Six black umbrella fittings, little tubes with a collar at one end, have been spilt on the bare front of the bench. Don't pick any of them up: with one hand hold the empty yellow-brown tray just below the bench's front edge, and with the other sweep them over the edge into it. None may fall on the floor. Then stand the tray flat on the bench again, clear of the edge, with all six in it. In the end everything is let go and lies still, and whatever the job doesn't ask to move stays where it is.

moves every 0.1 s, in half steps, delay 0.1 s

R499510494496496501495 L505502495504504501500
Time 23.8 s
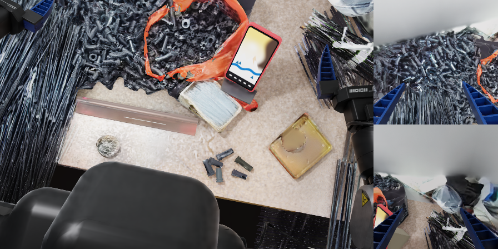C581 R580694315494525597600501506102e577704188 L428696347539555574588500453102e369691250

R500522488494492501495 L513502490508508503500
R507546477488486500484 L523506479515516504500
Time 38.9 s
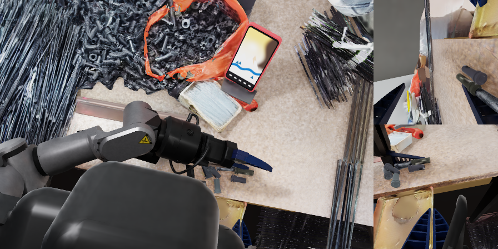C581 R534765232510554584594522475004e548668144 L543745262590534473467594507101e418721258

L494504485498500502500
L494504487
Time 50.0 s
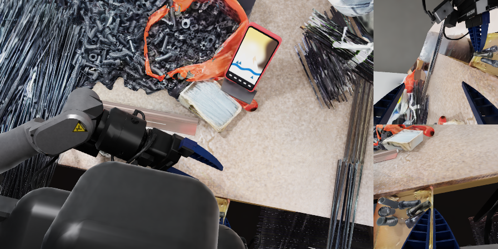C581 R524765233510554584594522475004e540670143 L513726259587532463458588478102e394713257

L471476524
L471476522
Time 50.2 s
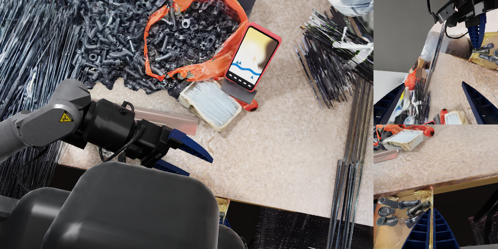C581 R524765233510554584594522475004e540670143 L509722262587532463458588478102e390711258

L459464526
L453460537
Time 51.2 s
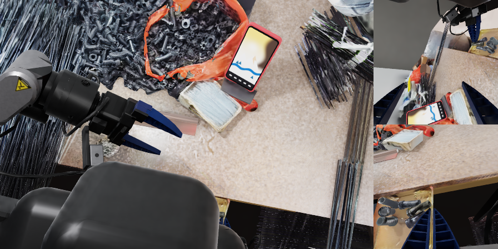C581 R524765233510554584594522475004e540670143 L494710273587533463458588479102e382703260

L491494507
L491494507
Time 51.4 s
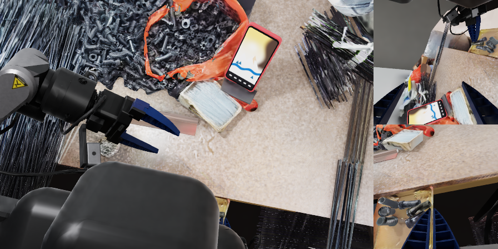C581 R524765233510554584594522475004e540670143 L493709273587533463458588479102e382702260

L491494507
L491494505
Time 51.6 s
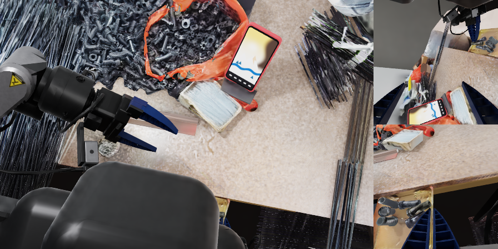C581 R524765233510554584594522475004e540670143 L493708274587532463458588478102e382702260

L491494505
L495496505
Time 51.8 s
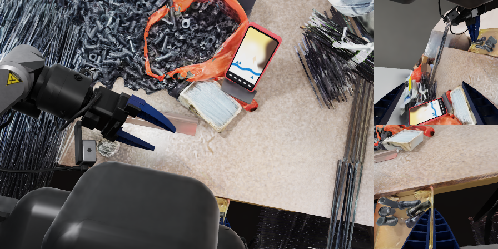C581 R524765233510554584594522475004e540670143 L492708274587533463458588479102e381701261

hold
hold
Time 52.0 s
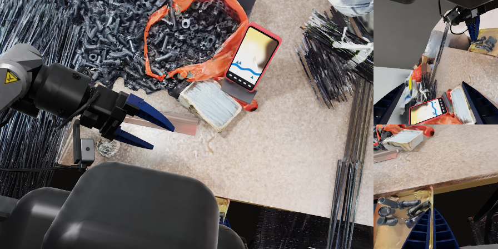C581 R524765233510554584594522475004e540670143 L491707275587533463458588479102e381701261

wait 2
R500494498
R501488496
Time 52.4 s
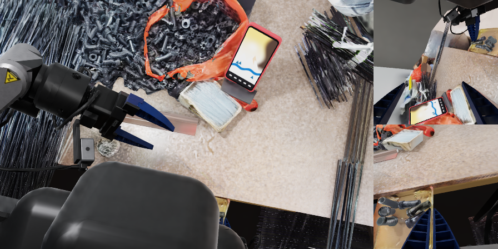C581 R524764233510554584594522475004e540670143 L491707275587533463458588479102e381701261

R509472495502498500497
R518460496
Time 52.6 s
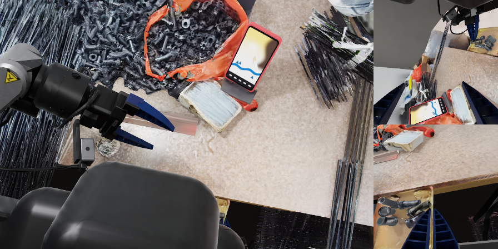C581 R524763233510554584594522475004e541668143 L491707275587533463458588479102e381701261

R531454502
R542454508500498498497
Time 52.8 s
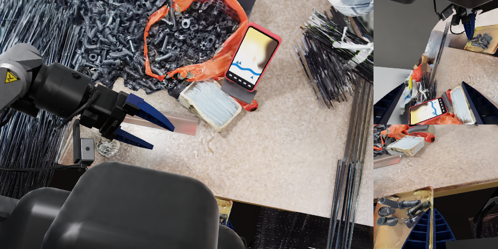C581 R526759233509553584594522476004e544664142 L491707275587533463458588479102e381701261

R550468528498494498497
R556484541496490499497
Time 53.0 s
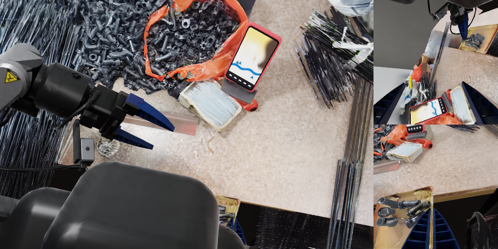C581 R530755234508554584595522477004e547660142 L491707275587533463458588479102e381701261

R541490531500492498497
R541494531500492498497
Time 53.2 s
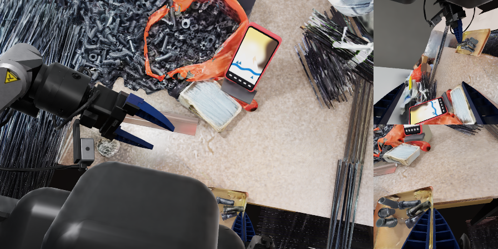C581 R535753238505555583595522479004e549659143 L491707275587533463458588479102e381701261

R546500540496490499497
R544492540499492496497e496510501
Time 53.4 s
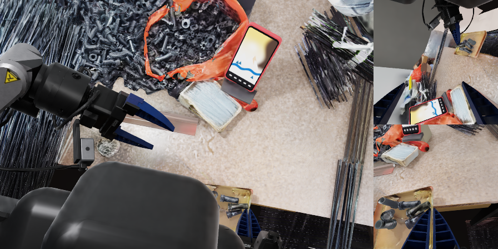C581 R538754240502557582596522482004e551659143 L491707275587533463458588479102e381701261

R546492542500494498497
R553500545496492499497
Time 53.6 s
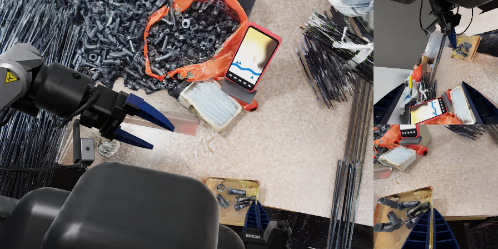C581 R542754244500558582596522485004e550660143 L491707275587533463458588479102e381701261

R546494542499494496497
R546492542499494496497
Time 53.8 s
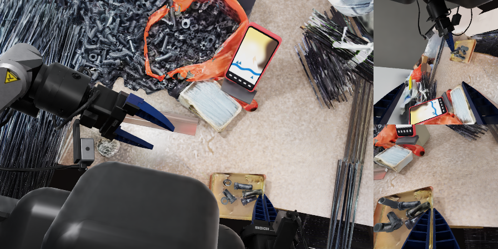C581 R546754248498559581597522487004e549663143 L491707275587533463458588479102e381701261

R551496546498490498497
R548492542502494498497
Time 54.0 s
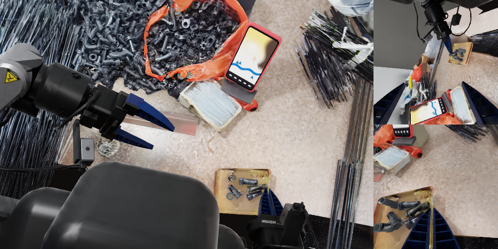C581 R550754251495560579597522490004e548666143 L491707275587533463458588479102e381701261

R546496540500492498497e522542515
R552502543496490499497e535548523
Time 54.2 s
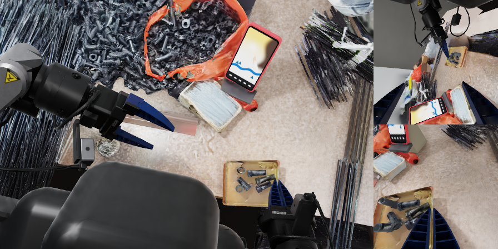C581 R554753255493561579597522492004e551671145 L491707275587533463458588479102e381701261

R550496540499494496497
R544496538499494496497
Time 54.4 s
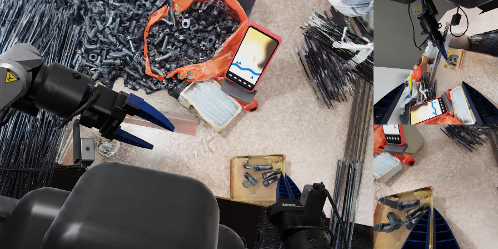C581 R559754259491562578598521495004e554675147 L491707275587533463458588479102e381701261

R543500537496492499497
R546496540498492498497
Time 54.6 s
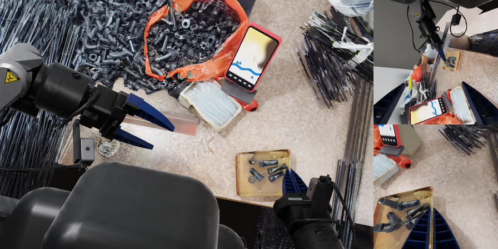C581 R562754262489563577598521497004e558677149 L491707275587533463458588479102e381701261

R537500533500494498497
R530504526500496498497
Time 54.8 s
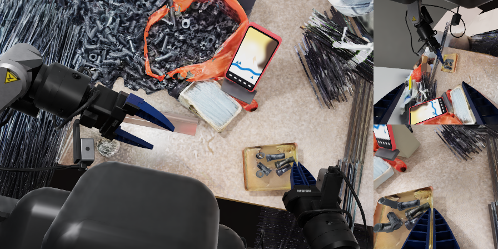C581 R566754265487563576598521499004e564679152 L491707275587533463458588479102e381701261

R525504521498496498497
R523502517
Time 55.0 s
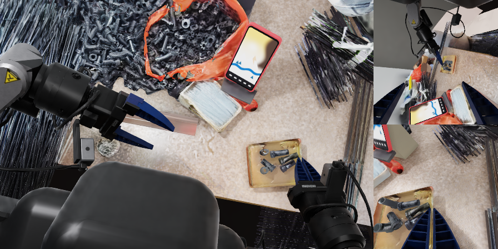C581 R568754267486564575598521501004e567680155 L491707275587533463458588479102e381701261

R516506512
R511510507
